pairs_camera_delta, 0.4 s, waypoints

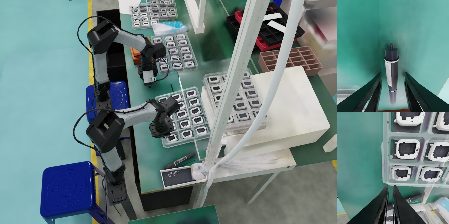R -15 111 1289, 15 51 85, 97 -26 -2, 12. L -112 -182 1539, -2 57 82, -98 15 -13, 44. Camera 1204, 0 -55 -84

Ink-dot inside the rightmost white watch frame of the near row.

R: position x=-9 y=-46 z=-65 rotation rx=+3.5 ry=+3.7 rz=+0.1 grip=+33 | L: position x=+3 y=-4 z=-4 rotation rx=+0.5 ry=+0.9 rz=-0.2 grip=+1
